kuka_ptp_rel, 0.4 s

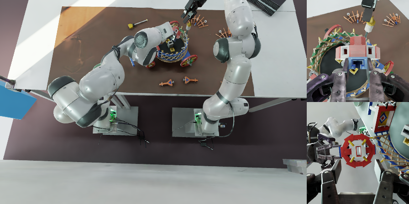R joints 2 35 0 -61 53 56 -22, 531 -154 328, -67 62 -41, 23 -36 -91, 60. L joints 6 -24 -59 -132 -26 169 -8, 429 -74 326, 63 -45 -64, -48 -87 14, 31. Camera -219 11 1142, 25 1 -97, 3 -100 0

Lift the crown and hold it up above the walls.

R: PTP_REL {A1 0.51, A2 -0.86, A3 0.31, A4 -2.88, A5 0.02, A6 1.12, A7 -1.57}
R: GRIP(59.7)
L: PTP_REL {A1 -0.22, A2 0.14, A3 0.24, A4 0.23, A5 -0.06, A6 -0.10, A7 0.22}
L: GRIP(0.0)
